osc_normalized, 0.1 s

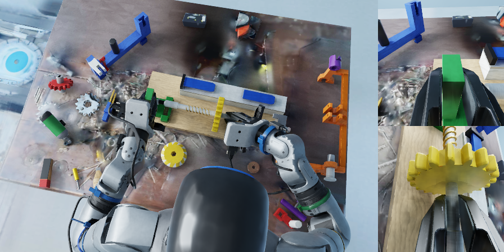R 294 -1 65, 45 73 -52, 78 -4 62, 12. L 304 193 86, 97 -1 -22, -1 -100 -1, 16. Camera -1 41 859, 31 6 -95, 19 -98 0

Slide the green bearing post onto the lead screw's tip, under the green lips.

[0.000, 0.000, 0.000, 0.000, 0.000, 0.000, 1.00, 0.000, 0.007, -0.006, -0.011, -0.003, -0.020, 0.98]
